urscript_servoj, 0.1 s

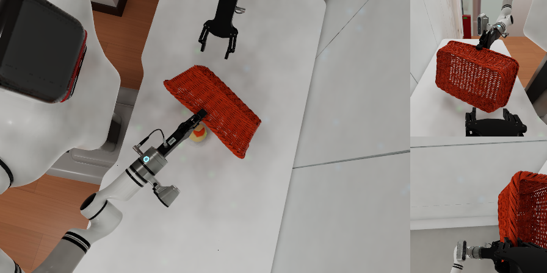R joints 16 93 -167 -93 57 -37 64, 274 50 226, 53 84 -5, -5 -2 -100, 16. L joints -25 -69 -68 -51 -122 94 290, 267 247 187, -7 -70 -71, -99 10 0, 62. Camera 320 -104 892, -4 16 -99, 97 23 0
servoj([0.2805, 1.6210, -2.9215, -1.6212, 0.9951, -0.6448, 1.1130]) # right
rq_move(190) # right
servoj([-0.4403, -1.2083, -1.1876, -0.8978, -2.1361, 1.6364, 5.0697]) # left
rq_move(2) # left

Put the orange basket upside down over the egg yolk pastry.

servoj([0.2806, 1.7763, -2.9674, -1.3063, 0.8105, -0.8968, 1.2772]) # right
rq_move(255) # right
rq_move(0) # left
